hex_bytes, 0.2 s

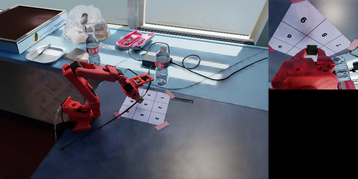R 20 492 529, 45 87 20, -41 1 91, 21. Camera 529, 1 65 76, 100 -1 0

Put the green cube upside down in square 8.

8268617EE7C89C0792EEF
